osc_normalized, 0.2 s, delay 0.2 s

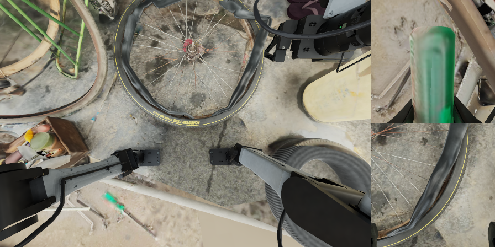R 274 -256 304, 45 -1 -89, -2 -100 0, 98. L -136 531 151, -4 19 -98, 100 5 -4, 30. Camera 55 1 561, 17 -1 -98, -1 -100 1

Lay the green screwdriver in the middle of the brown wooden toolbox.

[0.000, 0.000, 0.000, 0.000, 0.000, 0.000, -1.00, 0.136, 0.249, -0.042, 0.115, -0.013, 0.263, 0.63]
